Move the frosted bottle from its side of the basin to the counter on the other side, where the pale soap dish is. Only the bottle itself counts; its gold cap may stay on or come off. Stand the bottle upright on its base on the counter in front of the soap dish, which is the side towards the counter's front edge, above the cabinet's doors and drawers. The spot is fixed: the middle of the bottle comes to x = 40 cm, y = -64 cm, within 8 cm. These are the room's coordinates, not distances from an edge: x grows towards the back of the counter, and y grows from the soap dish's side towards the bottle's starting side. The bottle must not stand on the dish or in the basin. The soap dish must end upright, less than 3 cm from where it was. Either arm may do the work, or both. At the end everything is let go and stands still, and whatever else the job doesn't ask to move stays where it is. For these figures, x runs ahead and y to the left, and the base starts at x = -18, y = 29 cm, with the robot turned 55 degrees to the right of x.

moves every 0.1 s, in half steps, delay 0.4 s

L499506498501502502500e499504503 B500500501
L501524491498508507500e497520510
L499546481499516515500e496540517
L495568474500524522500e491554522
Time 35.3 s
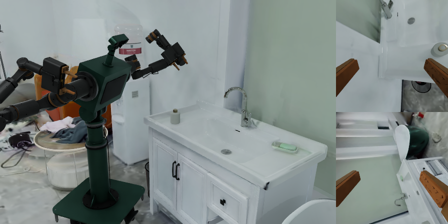C520 R399594588590528466475596512072e309620557 L523617794561577480429542444072e511607861 E500544

L490584467497530525500e483568530
L485596465495532527500e475576535
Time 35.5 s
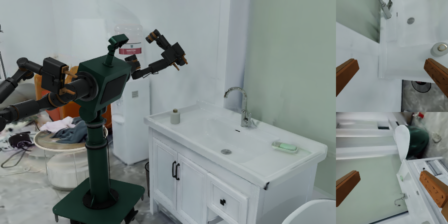C520 R399594588590528466475596512072e309620557 L523618793560577479427541445072e511608862 E500544

L480602465492534529500e466578541
L477604466487534528500e456578547
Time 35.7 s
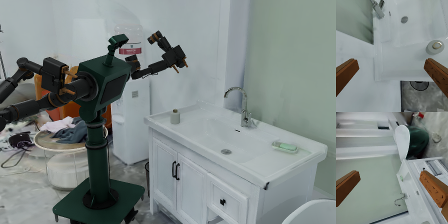C520 R399594588590528466475596512072e309620557 L523624790553581474421537452072e510612863 E500544

L474602471485532527500e444572549
L474598476481528524500e438562551
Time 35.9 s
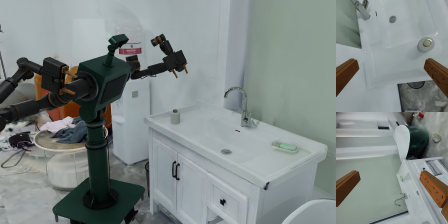C520 R399594588590528466475596512072e309620557 L521633785542585467412528462072e508620866 E500544

L477592483479524519500e430552552
L480588493480520514500e427538551
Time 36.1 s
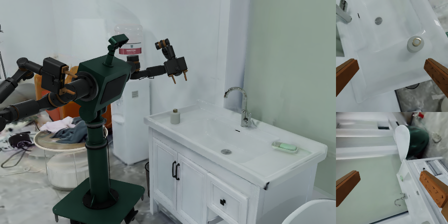C520 R399594588590528466475596512072e309620557 L518643780527587459405518474072e505628870 E500544

L485582499482514509500e428524548
L489574506485510506500e433512544
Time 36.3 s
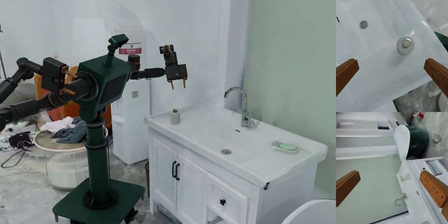C520 R399594588590528466475596512072e309620557 L515653776514586450401508486072e499635875 E500544

L492568512486506503500e438502539
L495558515489502500500e444496534
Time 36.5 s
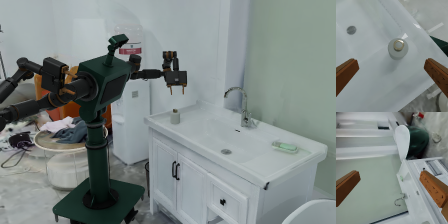C520 R399594588590528466475596512072e309620557 L513662774504581442400501495072e492640880 E500544

L494550519493502498500e455492528
L497536516e467492519
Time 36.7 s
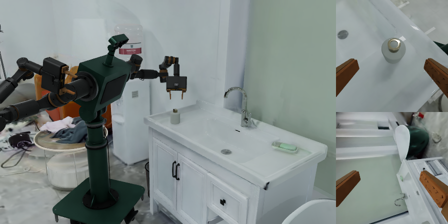C520 R399594588590528466475596512072e309620557 L511669773498577436400499501072e485642885 E500544

L500522513498500501500e481494512
L501508508e489496506
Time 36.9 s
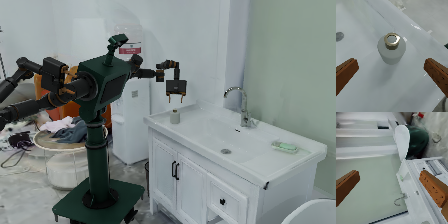C520 R399594588590528466475596512072e309620557 L510676773496573432400498504072e479643889 E500544

L502504506
L503500503
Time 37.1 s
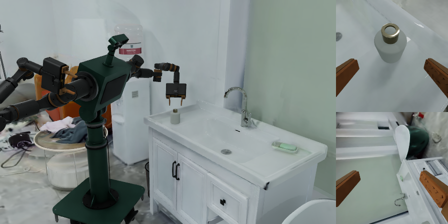C520 R399594588590528466475596512072e309620557 L510680774496571430400499505072e475642891 E500544

L501500504
L501500504
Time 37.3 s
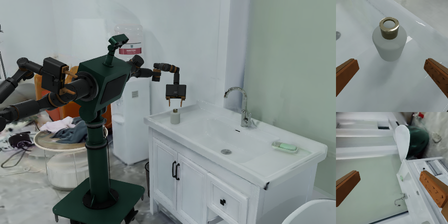C520 R399594588590528466475596512072e309620557 L510682775496570429400499505072e474642892 E500544

L504500505
L503500503
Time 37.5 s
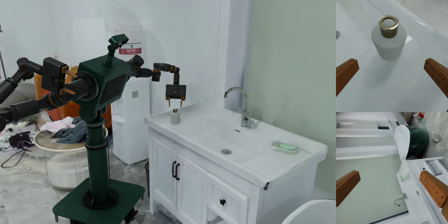C520 R399594588590528466475596512072e309620557 L510682775496570429400499505072e474642892 E500544

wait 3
L501508491
L500516483
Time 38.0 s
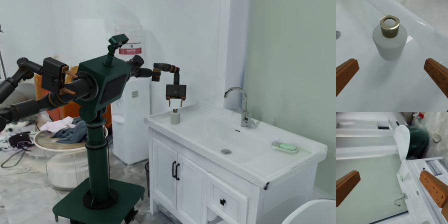C520 R399594588590528466475596512072e309620557 L510682776496570429400499505072e474642892 E500544

L499518479
L499512485
L498512484
L500516478
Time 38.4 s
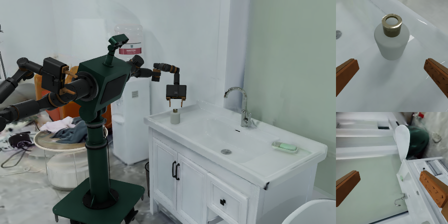C520 R399594588590528466475596512072e309620557 L511683775497571429400499504072e474642892 E500544

L500518477
L500516478
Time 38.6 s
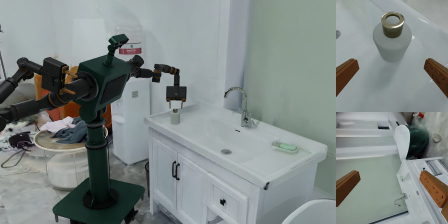C520 R399594588590528466475596512072e309620557 L511685773497571429400499504072e475644891 E500544

L498514477
L497514475
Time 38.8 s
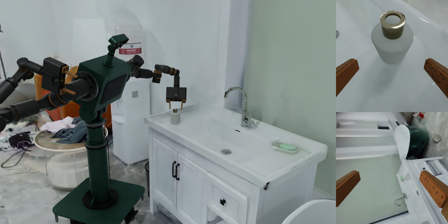C520 R399594588590528466475596512072e309620557 L511686771497571429400499504072e476645890 E500544

L499514475
L499512479
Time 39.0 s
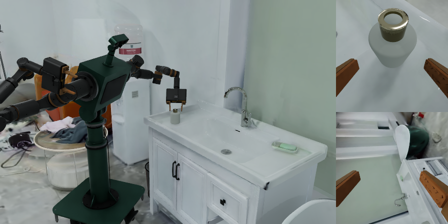C520 R399594588590528466475596512072e309620557 L511688769497571429400499504072e478647888 E500544

L499512479
L500512477
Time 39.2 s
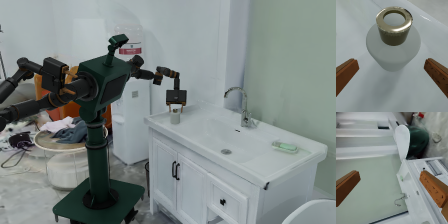C520 R399594588590528466475596512072e309620557 L511690767497571430400499504072e480648887 E500544

L498506484
L499504485
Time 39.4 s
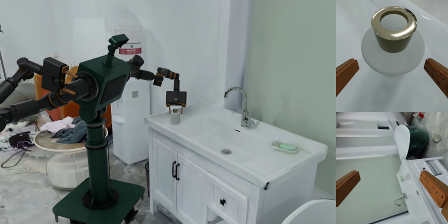C520 R399594588590528466475596512072e309620557 L510691764496571429400499504072e481650885 E500544

L500504483
L499502485
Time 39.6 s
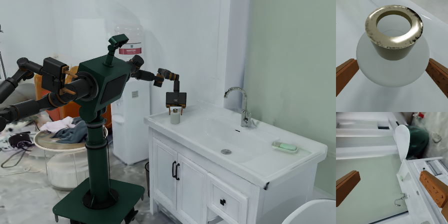C520 R399594588590528466475596512072e309620557 L510693762496571430400499504072e482651883 E500544

L499502492
L499500496499500498495
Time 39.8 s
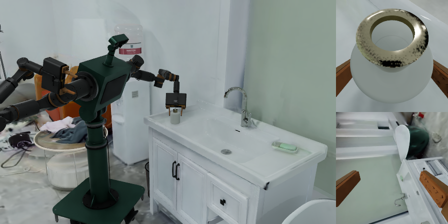C520 R399594588590528466475596512072e309620557 L510693760496571429400499504072e483652882 E500544

L499500498500500500495
L500500500500500500490
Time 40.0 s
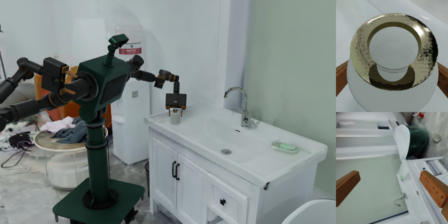C520 R399594588590528466475596512072e309620557 L510693759496571429400499504072e484653881 E500544

L502500499500500500490
L500500500500500500490
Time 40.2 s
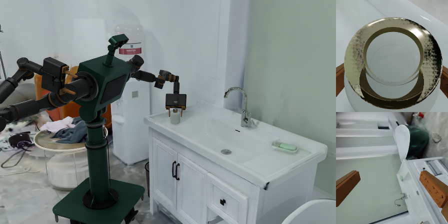C520 R399594588590528466475596512072e309620557 L510694758497571429400500504071e485654880 E500544

L500500500500500500495
L500500500500500500495
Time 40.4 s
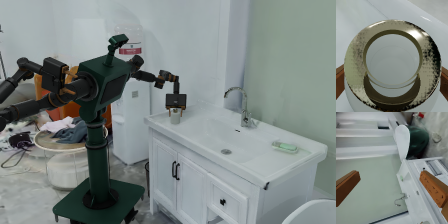C520 R399594588590528466475596512072e309620557 L510694758497570429400500504067e485654880 E500544

L500488500500500500495
L500480500500500500505
